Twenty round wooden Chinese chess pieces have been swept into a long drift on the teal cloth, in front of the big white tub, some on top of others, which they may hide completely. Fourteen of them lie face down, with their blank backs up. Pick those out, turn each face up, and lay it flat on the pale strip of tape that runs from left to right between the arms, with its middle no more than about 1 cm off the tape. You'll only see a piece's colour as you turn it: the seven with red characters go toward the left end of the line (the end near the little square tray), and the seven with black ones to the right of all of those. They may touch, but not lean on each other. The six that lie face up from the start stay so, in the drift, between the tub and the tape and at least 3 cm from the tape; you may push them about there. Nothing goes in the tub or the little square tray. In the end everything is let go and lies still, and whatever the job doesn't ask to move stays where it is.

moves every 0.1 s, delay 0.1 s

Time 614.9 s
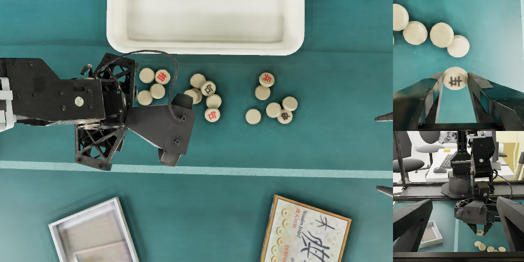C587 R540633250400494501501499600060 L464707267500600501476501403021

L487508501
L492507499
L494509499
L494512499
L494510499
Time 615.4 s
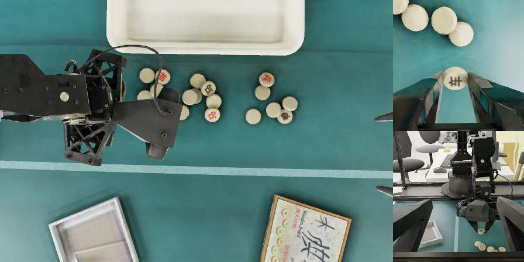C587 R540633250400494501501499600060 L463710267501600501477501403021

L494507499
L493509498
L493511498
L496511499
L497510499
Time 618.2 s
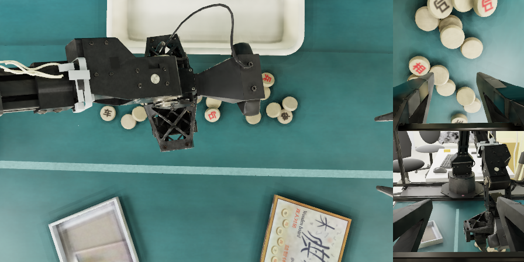C587 R540633250400494501501499600060 L489708272499600500518501402039

L517504505501492497500
L511501503500496497500
L509496503500499497500
L508493503500499497500
L508492503501499497500
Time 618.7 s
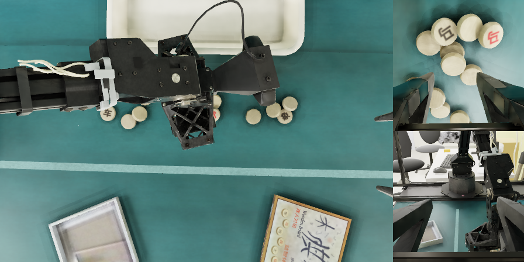C587 R540633250400494501501499600060 L492711272499600500524500403039

L507492504501499497500
L507492503501499497500
L507492503500499497500
L506493503
L504495503
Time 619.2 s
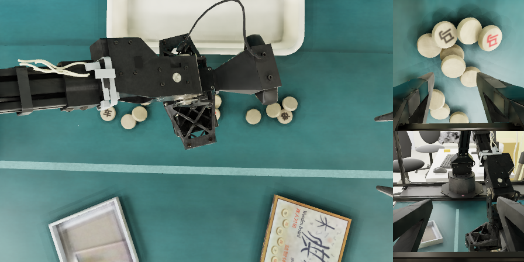C587 R540633250400494501501499600060 L493711273500600500525500403039

L503495500
L502497500
L501497500
L501497500
L501497500
L500497500
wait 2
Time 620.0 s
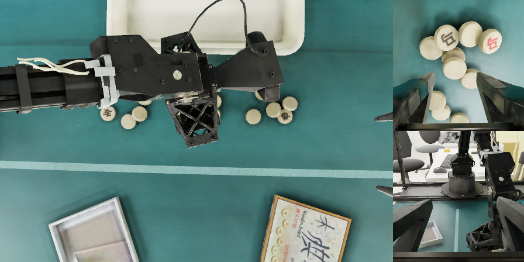C587 R540633250400494501501499600060 L494710273501600500525500403039

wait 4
L500504500
L501507501
L501509501
L500512502
L499515501
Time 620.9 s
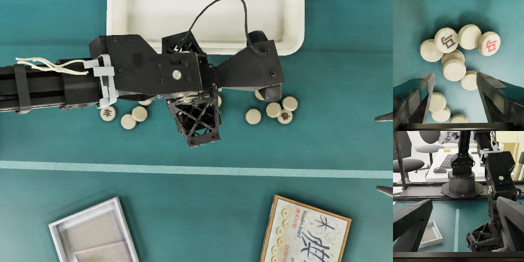C587 R540633250400494501501499600060 L495710273503600501525500403039

L498517500
L497515500
L496513500500500503500
L495512500500500503500
L496511500500501503500
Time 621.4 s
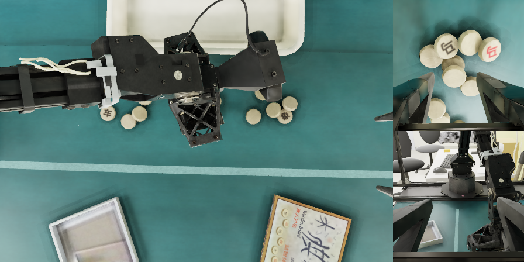C587 R540633250400494501501499600060 L495711273504600501525500403039

L496511500500501503500
L496511499500500503500
L497508499
L498505499
hold
L499502500
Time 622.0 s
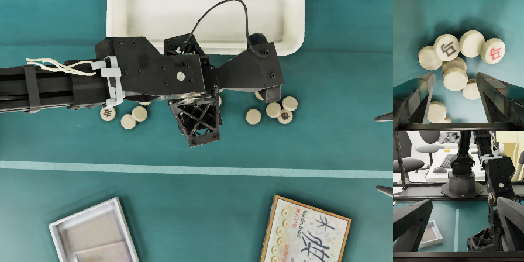C587 R540633250400494501501499600060 L494714274502600501525500403039

hold
hold
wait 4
L500500500500500500472
L499500500500500500472
L500500500500500500484
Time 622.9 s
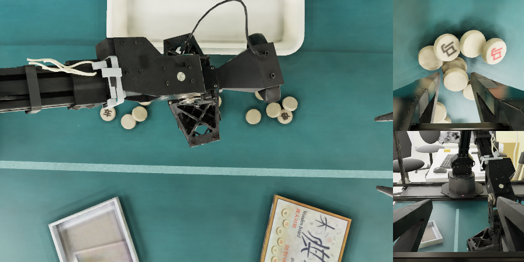C587 R540633250400494501501499600060 L494714274501600501525501403021

L500500500500500500491
L499500500500500500491
L500500500500500500490
L499489499
L500478500
L503469497502507488490
L508461494505514476490
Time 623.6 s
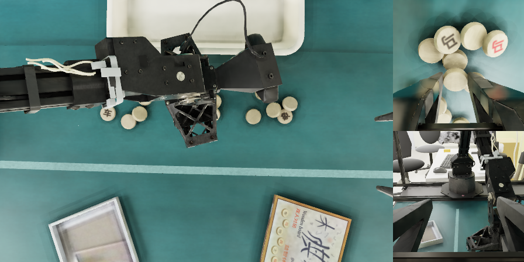C587 R540633250400494501501499600060 L493711273502600501524501403021

L508462488507519469490
L507466484509521469490
L506470480510521469490
L506470479511520469490
R486523497491499500484 L505472477512520469490
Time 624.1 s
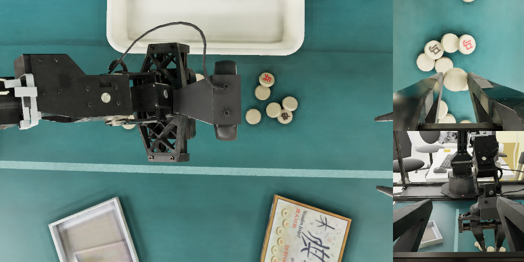C587 R540633250400494501501499600060 L496698267547588506495510401021

R471545493482498499484 L505474475512520469490
R464561490478497499491 L505477474513519469490
R465566488477497498500 L505477474513517469490
R466565489478497499500 L504479474514516469490
R466563489478498499500 L503480473515515469490
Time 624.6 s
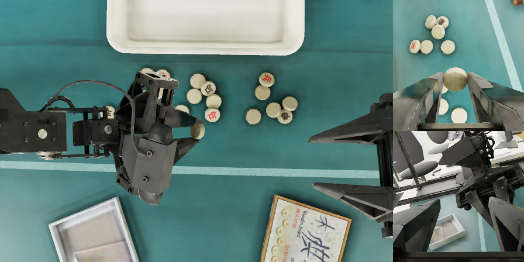C587 R525657247400496500499531595045 L498688257582557502477536410021

R467557490478498499500 L504481473516512468490
R465548489479498500500 L502487474516509469490
R467535491480499500500 L500491477514505472490
R470526492481500499500 L500493480513503474490
R476513494485500499500 L499496486510502479490
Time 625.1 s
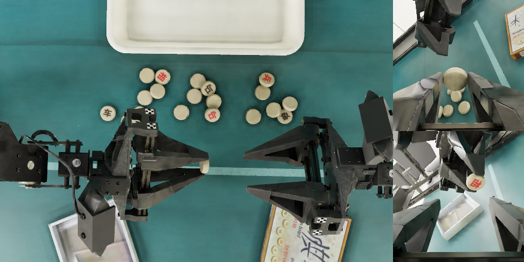C587 R510680245400501501501561579045 L500680245599513498490565425021

R481503496488500500500 L498499491508501484490
R482498497494500500500 L497503496504500492490
R482495497 L498503498502499497490
R488494498 L498504498
R495495498 L498504499
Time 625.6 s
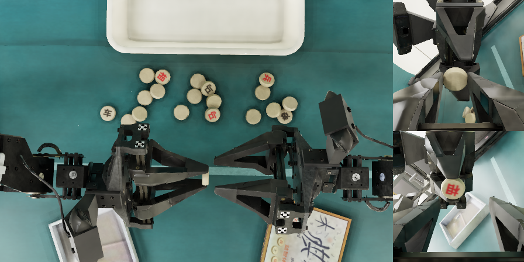C587 R501683244400503502503569572045 L500679243600499498499570429021

R499494499 L499504499
R500493498 L499504499
R500492498 L499504499
R501493498 L499502499
R500492499
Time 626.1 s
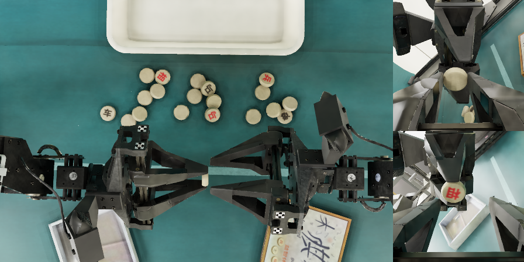C587 R501683244400503502503569572045 L500680243600499498499571429021

R500493499
R500494500
R501497499
R501499500
hold
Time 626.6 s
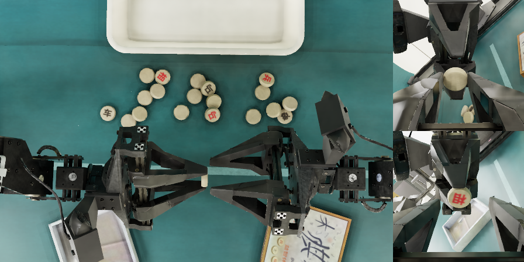C587 R501681244400501501502569572045 L499680243600500498499571429021

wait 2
R497499499
R494497498
R490497498
R488497498
R491498499
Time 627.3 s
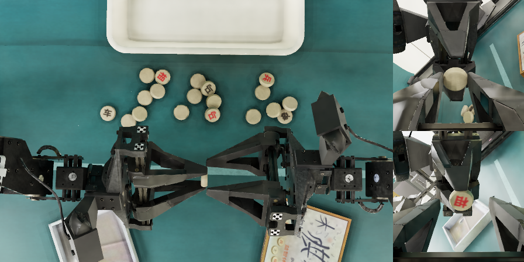C587 R499680243400501501502569572045 L499680243600500498499571429021

R494500499
R497502500
R497502500
R497502499500500500466
R497501500500500500466
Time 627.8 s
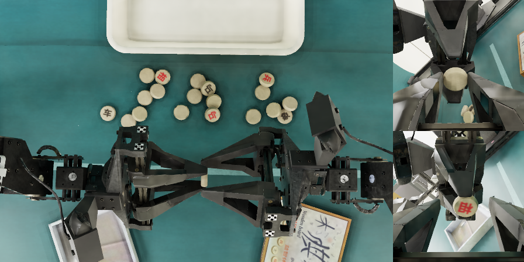C587 R498680243400501501501569572032 L499680243600500498499571429021

R499503499500500500479
R499502500500500500490
R499501499500500500490
R500501499500500500490
hold
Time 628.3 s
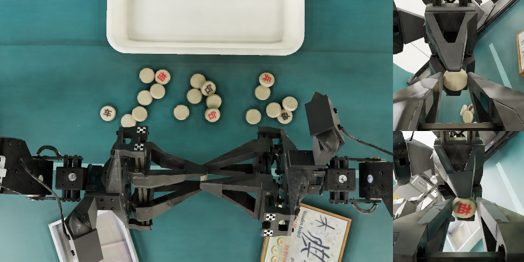C587 R498680243400501502502569572021 L499680243600500498498571429021

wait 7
L500499500500500500515
L501499500499501500515
L501499500500500500511
hold
hold
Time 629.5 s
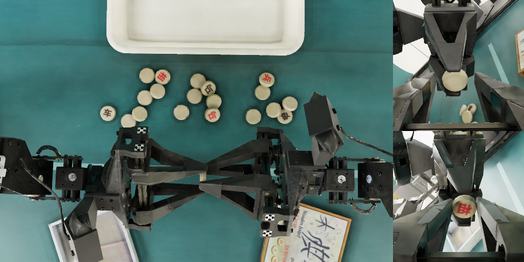C587 R497680243400501501501569572021 L499681242600500498498571430035

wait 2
R503501500 L486497501
R504500500 L470499501
R503503500504498489490 L454499494500504499510
R501507500509496477490 L446500486500509500510
R500505503511494471490 L444500475499513500506
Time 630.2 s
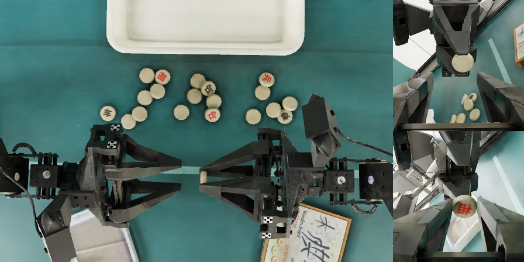C587 R498683242401514499508565576021 L487680242600500495497571430044

R498505505510494470490 L445502468499516501500
R496507506510494470490 L446503463499518501500
R495507505510494470490 L446503463500519501500
R495508505511494469490 L463503476500513501500
R495506510510497474490 L481503489500506501500
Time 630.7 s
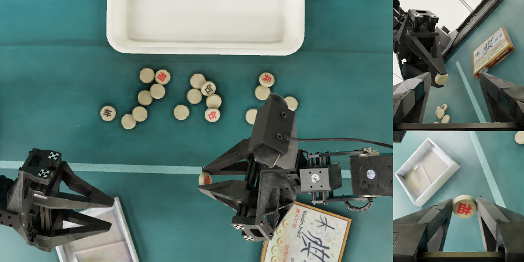C587 R498690242420560495527543586021 L466679228596498471481571432045

R496501507507497481490 L492505497
R496507504505495479490 L494504499
R494511503503496474490 L495505499
R494514505505495470490 L495506499
R494513505506493469490 L496505499
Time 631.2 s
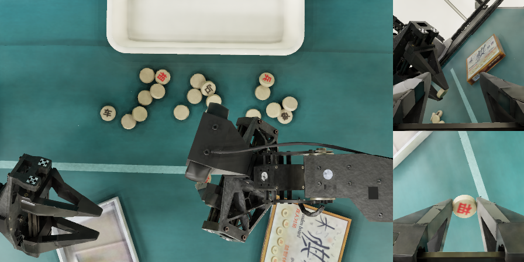C587 R497695243450586496530521593021 L465679228596498470481571432045

R495513506505492468490 L498504500
R496512506505491469490 L499503500
R495514508504492473490 L500502500
R495515507502493477490 L500502500
R494517507501497487490
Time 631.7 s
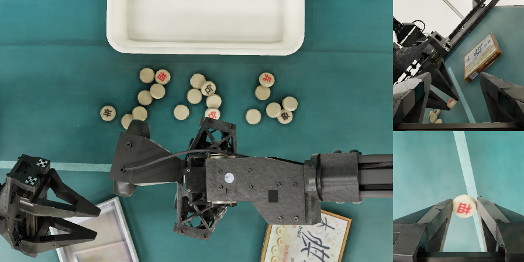C587 R496704243494600499520502598021 L464680227595499470480571433045

R494517506500500495490
R493512506
R494507505500502501490
R495505504
R495504504500502500490
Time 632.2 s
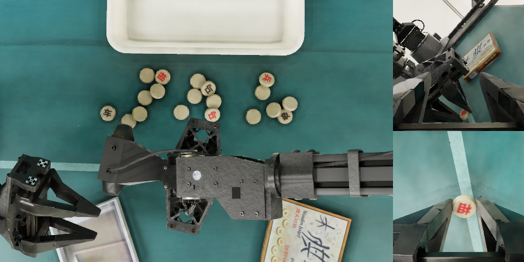C587 R496713244501600499518501598021 L464680227595499470480571433045

R496504504
R496504504
R496502504
R496500504
R497501504
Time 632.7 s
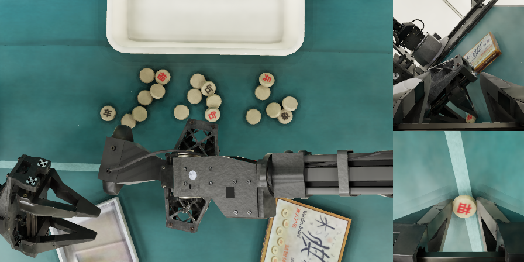C587 R495716244501600499518501598021 L464680227595499470479571433045

R499503504500502500490
R498502505500502500514
R498502504500502500511
R499500504500502500506
R499499504
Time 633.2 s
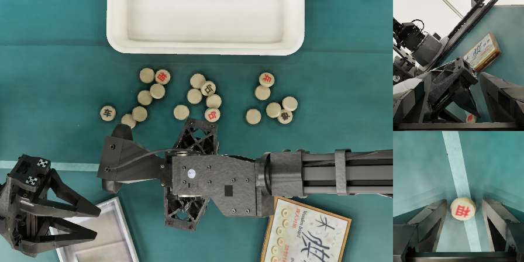C587 R495717244501600499519501598031 L464680227595499470479571433045

R499499503
R499498503
R499499503
R499499504
R499499503
R499498504
R499499503
R499499503
R499499504
R499499503
R499487503
R499475503
R513459515500505501505
R524443529500508504505
R538455541500512504500
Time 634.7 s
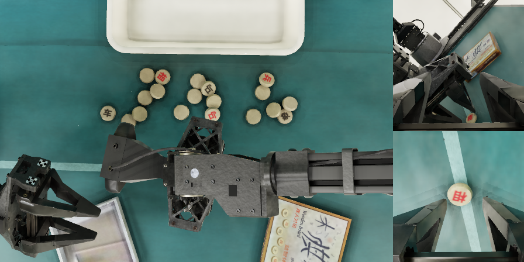C587 R500709247503600499520500598036 L464680227595499470479571433045

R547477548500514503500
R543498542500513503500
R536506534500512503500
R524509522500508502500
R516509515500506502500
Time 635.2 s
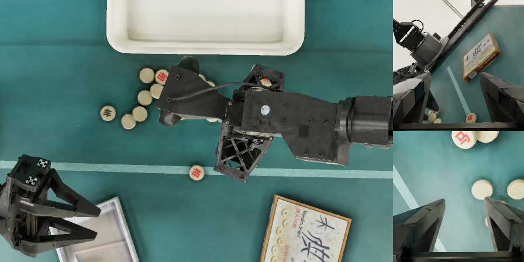C587 R516709263501600499536501593036 L464680227595499470479571433045

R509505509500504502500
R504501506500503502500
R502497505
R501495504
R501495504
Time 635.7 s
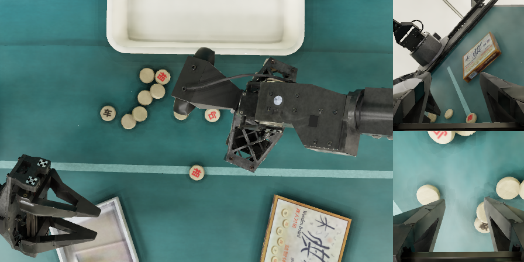C587 R518712264500600499538501593036 L464680227595499470479571433045

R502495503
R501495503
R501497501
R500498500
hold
